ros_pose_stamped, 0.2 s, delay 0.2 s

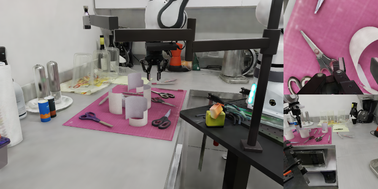R 378 287 147, 0 0 -100, 27 96 0, 39. Camera -506 759 413, 86 -40 -33, -42 -91 0
pose: {position: {x: 0.3778, y: 0.2866, z: 0.1471}, orientation: {x: -0.134, y: -0.991, z: -0.002, w: 0.002}}
gripper: {position: 0.0394}

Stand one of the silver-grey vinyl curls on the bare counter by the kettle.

pose: {position: {x: 0.3884, y: 0.2931, z: 0.1439}, orientation: {x: -0.145, y: -0.989, z: 0.000, w: -0.001}}
gripper: {position: 0.0404}
